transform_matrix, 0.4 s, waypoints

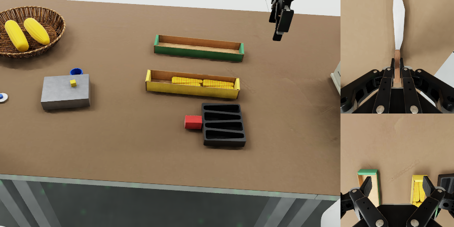R 570 -312 175, -1 -1 -100, -100 6 1, 87. L 278 572 24, -1 0 -100, -93 -37 0, 12. Camera -246 -17 721, 66 -1 -75, 3 -100 4
right matrix: -0.062 -0.998 -0.008 0.570 -0.998 0.062 -0.006 -0.312 0.007 0.008 -1.000 0.175; gripper: 0.087
left matrix: 0.373 -0.928 -0.006 0.278 -0.928 -0.373 0.004 0.572 -0.006 0.004 -1.000 0.024; gripper: 0.012

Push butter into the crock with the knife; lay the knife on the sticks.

right matrix: -0.054 -0.999 -0.006 0.570 -0.998 0.054 -0.012 -0.312 0.012 0.006 -1.000 0.175; gripper: 0.088
left matrix: 0.383 -0.924 0.001 0.297 -0.924 -0.383 -0.001 0.540 0.001 0.000 -1.000 0.087; gripper: 0.001
